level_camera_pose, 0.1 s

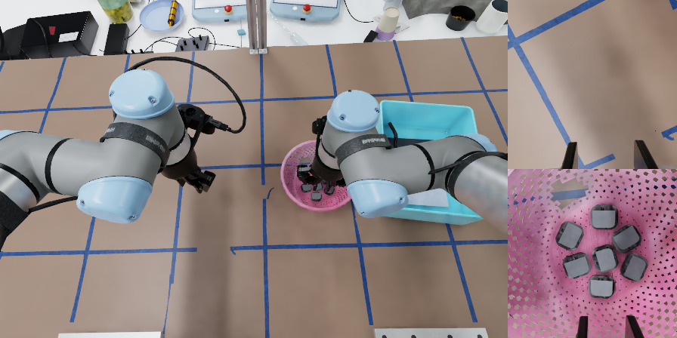R 136 707 278, 0 100 -1, 100 0 -10, 30. L -168 615 251, 0 100 0, 92 0 -40, 42. Camera 806, -4 91 42, 100 5 0
R534677319500600499600500490030 L458654313500600500592500460042

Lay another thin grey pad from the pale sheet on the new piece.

R533671318500600500600500490054
